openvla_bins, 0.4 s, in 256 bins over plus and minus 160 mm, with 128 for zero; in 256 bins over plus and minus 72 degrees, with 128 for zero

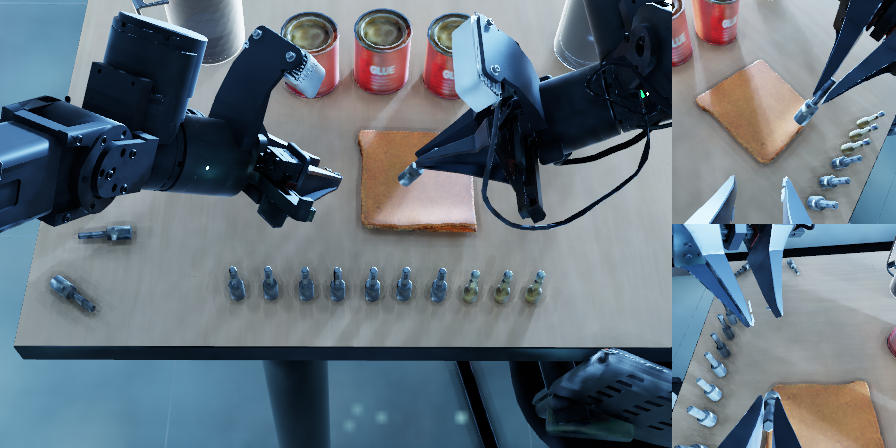R 80 -57 734, -88 26 40, 5 -80 60, 5. L -16 -42 733, 73 5 68, 58 50 -65, 28. Camera 698, 0 -52 -86

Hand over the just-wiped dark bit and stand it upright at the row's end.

114 133 125 129 132 126 0 78 130 130 71 95 83 85
